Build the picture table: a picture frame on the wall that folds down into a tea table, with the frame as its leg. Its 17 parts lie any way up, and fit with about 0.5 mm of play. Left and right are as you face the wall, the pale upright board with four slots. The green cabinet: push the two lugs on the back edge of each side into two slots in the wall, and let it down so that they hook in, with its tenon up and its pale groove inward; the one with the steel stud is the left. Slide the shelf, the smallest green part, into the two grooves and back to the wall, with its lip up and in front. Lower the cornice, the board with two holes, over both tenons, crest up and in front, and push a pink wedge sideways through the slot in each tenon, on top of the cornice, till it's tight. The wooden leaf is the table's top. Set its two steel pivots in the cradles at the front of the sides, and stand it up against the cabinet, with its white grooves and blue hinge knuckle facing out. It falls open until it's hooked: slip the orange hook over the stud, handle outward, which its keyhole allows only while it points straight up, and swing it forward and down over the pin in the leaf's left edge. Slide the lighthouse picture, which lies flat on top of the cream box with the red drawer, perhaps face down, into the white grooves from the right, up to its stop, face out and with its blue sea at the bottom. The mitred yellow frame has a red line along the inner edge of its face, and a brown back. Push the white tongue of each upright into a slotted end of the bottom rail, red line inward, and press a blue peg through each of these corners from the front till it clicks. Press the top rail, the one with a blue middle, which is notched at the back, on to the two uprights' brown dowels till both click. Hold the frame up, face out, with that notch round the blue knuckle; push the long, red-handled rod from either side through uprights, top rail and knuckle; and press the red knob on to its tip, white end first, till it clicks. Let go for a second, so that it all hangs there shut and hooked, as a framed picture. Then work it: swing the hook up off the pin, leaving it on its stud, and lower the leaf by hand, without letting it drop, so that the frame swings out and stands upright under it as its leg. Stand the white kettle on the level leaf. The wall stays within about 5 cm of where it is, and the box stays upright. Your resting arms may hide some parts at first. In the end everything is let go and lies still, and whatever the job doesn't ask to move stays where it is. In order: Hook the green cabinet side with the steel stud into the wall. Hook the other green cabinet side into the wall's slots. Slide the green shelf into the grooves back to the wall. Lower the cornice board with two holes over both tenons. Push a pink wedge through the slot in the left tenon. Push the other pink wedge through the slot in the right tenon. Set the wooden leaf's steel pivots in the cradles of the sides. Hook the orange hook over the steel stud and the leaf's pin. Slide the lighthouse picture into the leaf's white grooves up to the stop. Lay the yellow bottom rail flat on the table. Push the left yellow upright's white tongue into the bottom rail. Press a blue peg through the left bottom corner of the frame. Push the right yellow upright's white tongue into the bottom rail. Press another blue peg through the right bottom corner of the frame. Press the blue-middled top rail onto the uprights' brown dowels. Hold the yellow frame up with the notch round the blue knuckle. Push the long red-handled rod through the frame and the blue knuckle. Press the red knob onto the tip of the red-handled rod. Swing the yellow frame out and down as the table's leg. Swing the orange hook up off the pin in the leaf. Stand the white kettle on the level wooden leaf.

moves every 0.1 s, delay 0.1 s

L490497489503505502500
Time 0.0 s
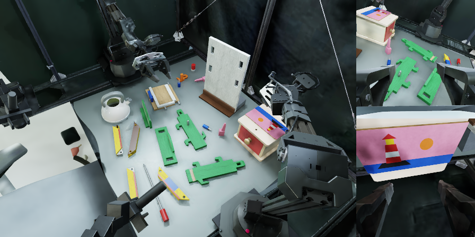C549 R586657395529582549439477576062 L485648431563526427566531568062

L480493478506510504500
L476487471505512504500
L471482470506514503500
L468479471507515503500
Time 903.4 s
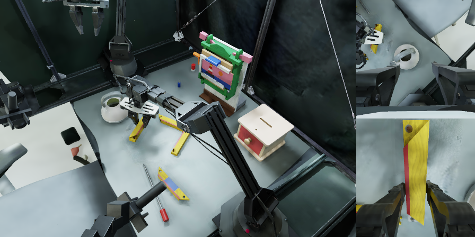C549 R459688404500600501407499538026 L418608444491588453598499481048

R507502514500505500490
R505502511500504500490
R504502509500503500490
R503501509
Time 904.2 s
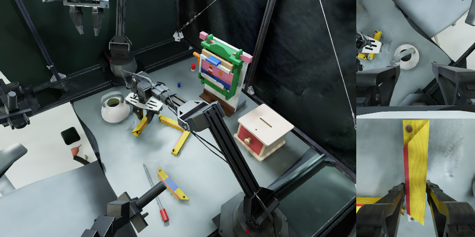C549 R463689410500600501410500544026 L418608444491588453598499481048

hold
hold
hold
hold
hold
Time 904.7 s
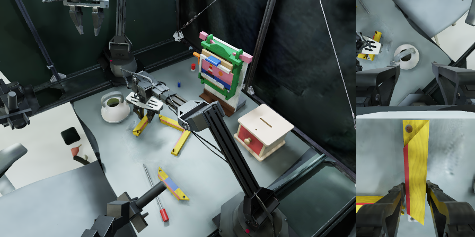C549 R463689411500600501410500544026 L418608444491588453598499481048

hold
R501505500
R501509500
R502512498
R504513497
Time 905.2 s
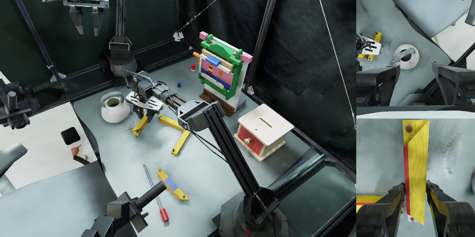C549 R462690412499600502410498544026 L418608444491588453598499481048

R504513497
R504514497
R504514496
R503512496
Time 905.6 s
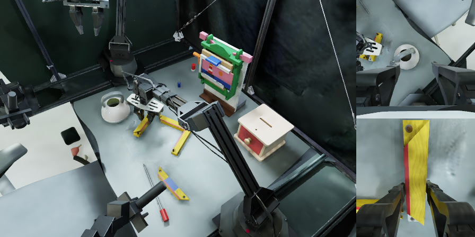C549 R463693412499600502410498545026 L418608444491588453598499481048

R503508496
R502506497
R503506496
R502505496
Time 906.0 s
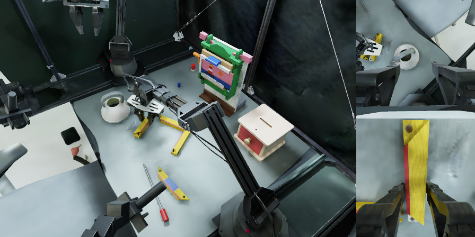C549 R463694411499600502410498545026 L418608444491588453598499481048

R502505497498499499514
R502504497
R502503498
R501501499500499499491
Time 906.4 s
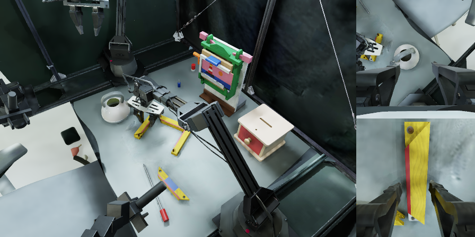C549 R463695411500600500411500545038 L418608444491588453598499481048

R500501499500499500490
R500501499500499500494
hold
hold
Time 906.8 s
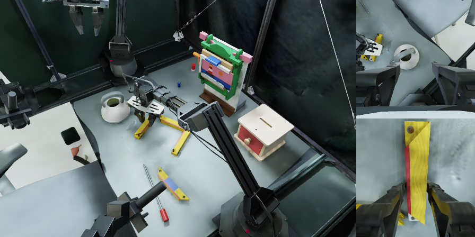C549 R463695411500600500410500544029 L418608444491588453598499481048

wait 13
R500498501
R500498501
hold
hold
hold
hold
R501498499
R503499499
R505498497
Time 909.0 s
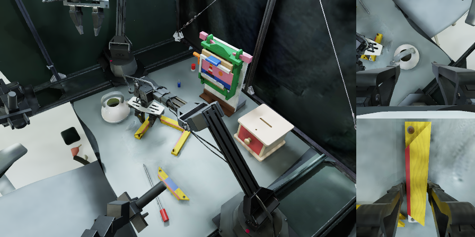C549 R464696410500600500410500544029 L418608444491588453598499481048

R507498496
R509498496
R510498497
R509498496
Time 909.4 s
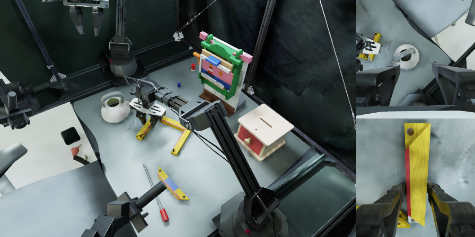C549 R466696408500600500410500544029 L418608444491588453598499481048

R509498497
R507498499
R506498498
R508498498
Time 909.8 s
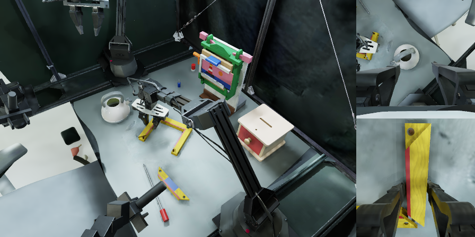C549 R468696407500600500410500544029 L418608444491588453598499481048

R506498498
R504498499
R502498500
R502498501
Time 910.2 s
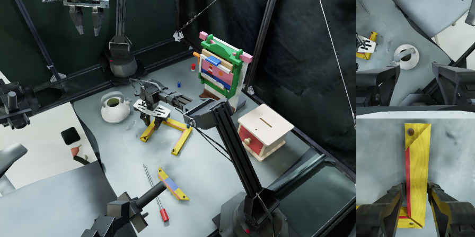C549 R470696406500600500410500544029 L418608444491588453598499481048

R501498501
R501498501
R501498501
R500498501
R500498501
R500498501
R500497501
R500497501
R500497501
R500498501
R500498501
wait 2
R500498501
R500498501
hold
R500498501
R500498501501500500471
R500498501501500500471
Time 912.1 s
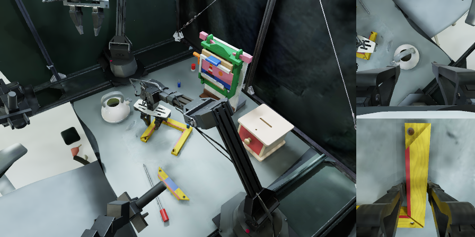C549 R470696407500600500410500544026 L418608444491588453598499481048

R500499500501500500475
R499498500501500500475
R499499500500500500475
hold
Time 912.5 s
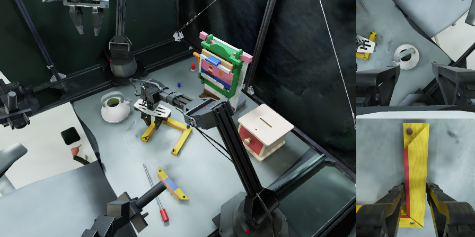C549 R470695407501600501410500544026 L418608444491588453598499481048

hold
hold
R499498500
R498498501
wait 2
R498498502
R499498502
R498499501
hold
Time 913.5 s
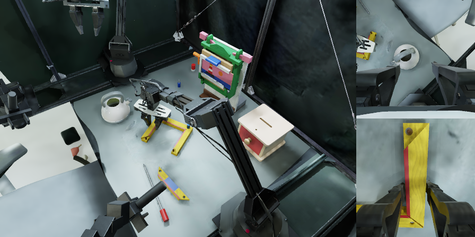C549 R470695407501600500410501544026 L418608444491588453598499481048

hold
R500500500501501500490
R500501499
R502501499500502500490
R504502497
R504502496
R503501496
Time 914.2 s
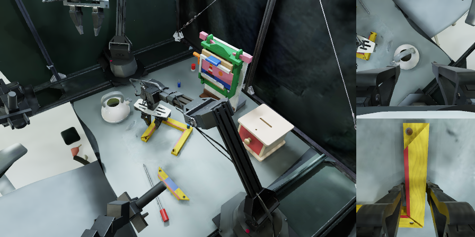C549 R470695407500600501410500544026 L418608444491588453598499481048

R502501497
R502501497
R503502499
R504502500
R505502502
R505502504
R504501503
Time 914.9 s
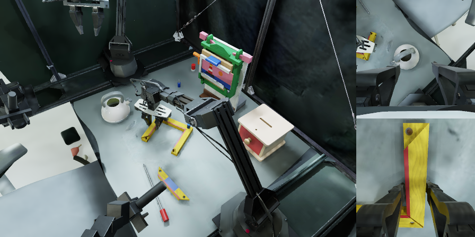C549 R471695407501600501411500545026 L418608444491588453598499481048

R503501502
R502503501
R502503500
R502503501
R501503500
R502503500
R501503500
R502503500
R501503500
R502503501
R501503500
R501503500
R501503501
R501503500
R501503500
R502503501
R502503502
R502503501
R502503502
R501503501
R501503501
R502503500
R501503500
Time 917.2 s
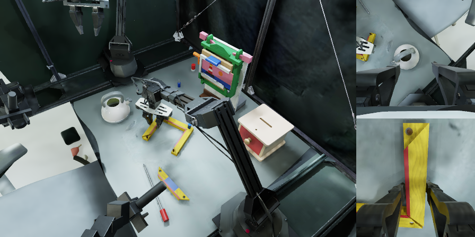C549 R472695408501600501411500545026 L418608444491588453598499481048

R502504500
R502503501
R502504500
R501503501
R501503501
R502505500
R501504500
R502504501
R501504500
R502504499
R501504500
R501504500
R501504500
R501505500
R501504500
R501504500
R501502500
R500500499
R500501499500500500516
R500501500500500500516
R499501499500500500514
hold
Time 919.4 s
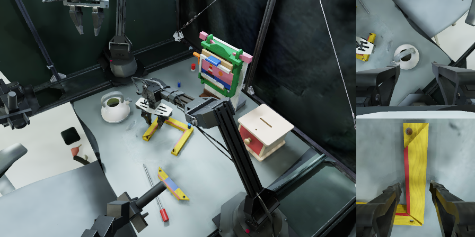C549 R472695408501600501411500545041 L418608444491588453598499481048

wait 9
R501494500
R501488500
R500481500
R499476502
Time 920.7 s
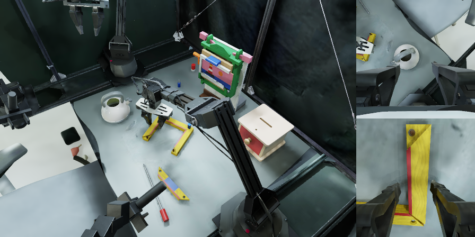C549 R472693407502600500411502545041 L418608444491588453598499481048

R498474502
R498475502
R498481503
R497488503
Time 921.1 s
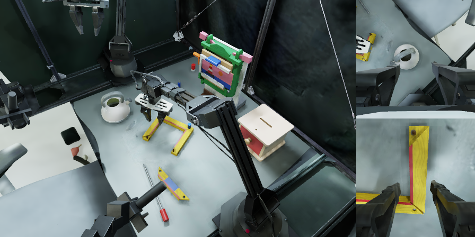C549 R472687407502600500411502545041 L418608444491588453598499481048

R497492502
R498494502
R498493503
R498494502
R498494502
R498494502
R498494502
R498494502
R498494502
R498494502
R499494502
R498494502
R498493502
R502470497
R506448492
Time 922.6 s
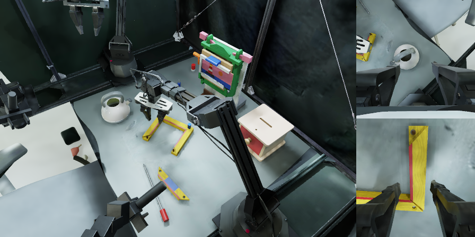C549 R473685407502600500411502545041 L418608444491588453598499481048

R510431487
R512430485
R518432486502501502500
R524436488502503502500
